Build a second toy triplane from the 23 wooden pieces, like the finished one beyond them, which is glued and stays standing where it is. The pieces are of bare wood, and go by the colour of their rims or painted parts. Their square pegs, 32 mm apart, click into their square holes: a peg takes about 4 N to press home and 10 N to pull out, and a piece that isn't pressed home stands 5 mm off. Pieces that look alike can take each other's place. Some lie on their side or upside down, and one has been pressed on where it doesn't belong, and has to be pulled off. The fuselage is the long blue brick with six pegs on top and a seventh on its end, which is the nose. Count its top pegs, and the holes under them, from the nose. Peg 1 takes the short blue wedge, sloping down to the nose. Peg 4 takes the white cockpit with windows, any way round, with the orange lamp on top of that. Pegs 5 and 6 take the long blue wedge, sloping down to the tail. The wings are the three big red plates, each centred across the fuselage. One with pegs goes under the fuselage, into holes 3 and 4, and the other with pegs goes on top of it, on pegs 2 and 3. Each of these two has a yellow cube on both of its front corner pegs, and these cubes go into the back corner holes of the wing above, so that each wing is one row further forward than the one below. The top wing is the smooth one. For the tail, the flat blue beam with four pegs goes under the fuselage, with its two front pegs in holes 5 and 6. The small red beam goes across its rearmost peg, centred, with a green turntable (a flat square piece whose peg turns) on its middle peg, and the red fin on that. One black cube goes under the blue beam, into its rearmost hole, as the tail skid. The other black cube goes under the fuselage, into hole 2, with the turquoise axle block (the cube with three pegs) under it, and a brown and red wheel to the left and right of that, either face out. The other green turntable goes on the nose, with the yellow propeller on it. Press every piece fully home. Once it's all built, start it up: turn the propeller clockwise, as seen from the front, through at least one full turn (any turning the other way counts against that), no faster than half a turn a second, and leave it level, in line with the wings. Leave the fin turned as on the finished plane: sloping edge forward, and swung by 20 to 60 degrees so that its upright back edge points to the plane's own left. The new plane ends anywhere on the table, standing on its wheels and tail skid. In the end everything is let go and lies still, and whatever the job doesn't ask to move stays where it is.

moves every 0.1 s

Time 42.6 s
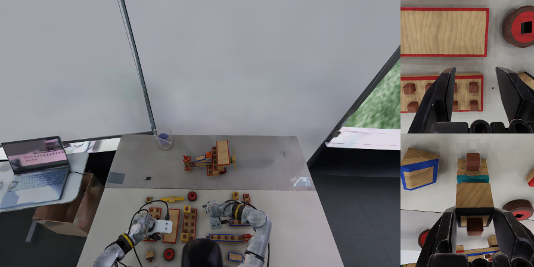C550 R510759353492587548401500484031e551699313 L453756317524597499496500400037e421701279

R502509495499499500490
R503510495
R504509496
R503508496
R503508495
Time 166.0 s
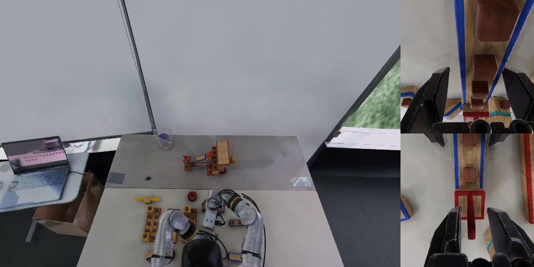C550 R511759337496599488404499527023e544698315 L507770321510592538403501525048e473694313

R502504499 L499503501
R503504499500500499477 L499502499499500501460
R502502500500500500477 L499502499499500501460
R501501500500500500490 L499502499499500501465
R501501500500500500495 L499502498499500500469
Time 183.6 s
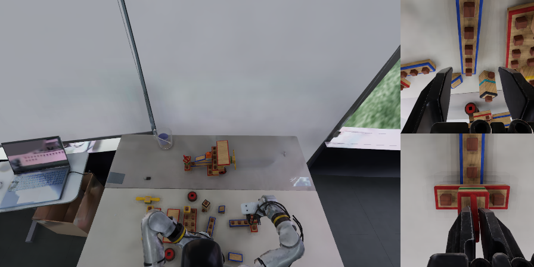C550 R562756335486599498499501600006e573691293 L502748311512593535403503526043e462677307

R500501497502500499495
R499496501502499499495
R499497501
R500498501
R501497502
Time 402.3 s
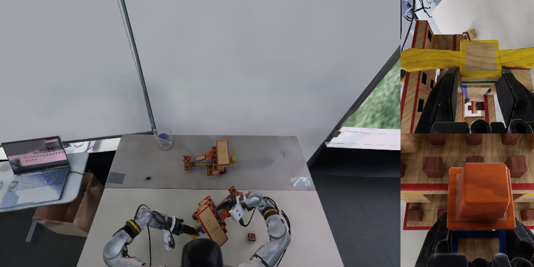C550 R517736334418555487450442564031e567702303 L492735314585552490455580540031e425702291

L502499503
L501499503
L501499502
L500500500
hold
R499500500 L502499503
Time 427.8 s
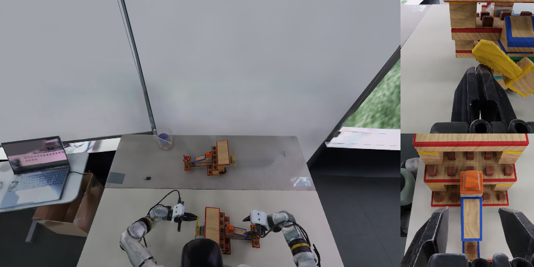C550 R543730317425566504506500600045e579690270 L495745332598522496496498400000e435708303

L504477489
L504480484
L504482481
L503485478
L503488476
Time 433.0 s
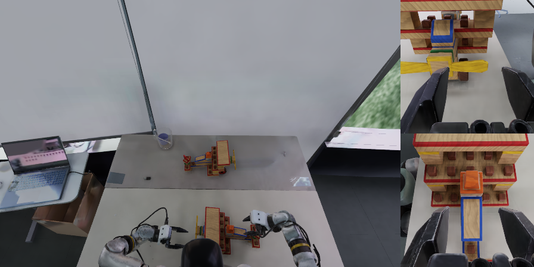C550 R543730317425566504506500600045e579690270 L484741309598521494494500400049e424701287

L497500502
L498500502
L499500502
L499500502
L499500502
hold
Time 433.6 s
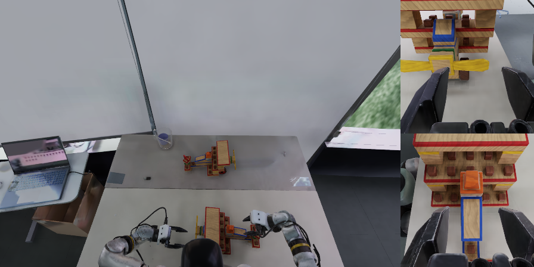C550 R543730317425566504506500600045e579690270 L484741309598521495495500400049e424701287

hold
hold
hold
hold
hold
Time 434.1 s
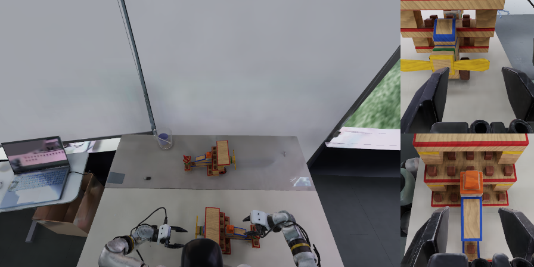C550 R543730317425566504506500600045e579690270 L483741309598521495495500400049e424701287

hold
hold
hold
hold
hold
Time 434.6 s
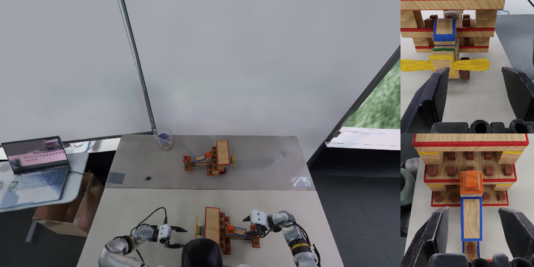C550 R543730317425566504506500600045e579690270 L483741309598521495495500400049e424701287

hold
hold
hold
hold
hold
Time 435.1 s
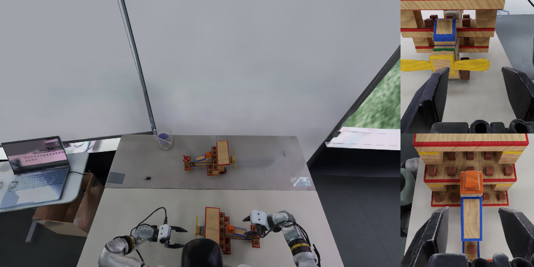C550 R543730317425566504506500600045e579690270 L483741309598521495495500400049e424701287

done
